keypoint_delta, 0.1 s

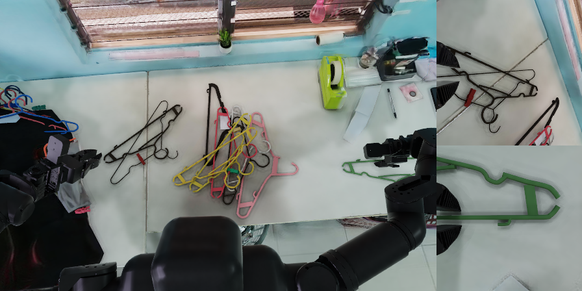R 597 1147 426, 0 99 12, -7 -12 99, 17. L -419 990 385, 37 70 61, 86 0 -51, 17. Camera 1162, -1 92 39, 100 1 0

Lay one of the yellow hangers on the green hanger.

R495477499499501496498500505 L500500500504500498496500502
